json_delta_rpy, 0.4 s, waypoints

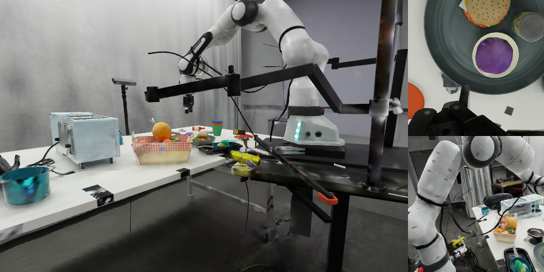R 655 -222 193, 0 0 -100, -22 98 0, 80. Camera -40 1002 310, 43 -89 -19, -90 -43 0

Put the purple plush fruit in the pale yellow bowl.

{"arm": {"position": {"x": -0.6, "y": 0.9, "z": 0.6}, "rotation": {"roll": 0.1, "pitch": 0.0, "yaw": 0.0}, "grip": 0.91}}
